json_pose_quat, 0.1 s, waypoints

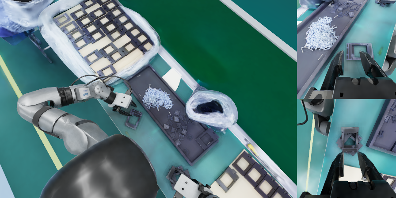R 141 -167 70, -8 25 -96, 95 32 0, 33. L 147 181 36, 38 -64 -66, -86 -51 0, 39. Camera 107 16 663, 19 25 -95, 80 -61 0
{"right": {"position": [0.141, -0.167, 0.070], "rotation": [0.108, -0.577, -0.806, -0.078], "gripper": 0.033}, "left": {"position": [0.147, 0.181, 0.036], "rotation": [0.204, 0.794, -0.449, 0.355], "gripper": 0.039}}

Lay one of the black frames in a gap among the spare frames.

{"right": {"position": [0.142, -0.167, 0.070], "rotation": [0.109, -0.575, -0.807, -0.080]}, "left": {"position": [0.149, 0.174, 0.013], "rotation": [0.209, 0.788, -0.452, 0.361], "gripper": 0.038}}
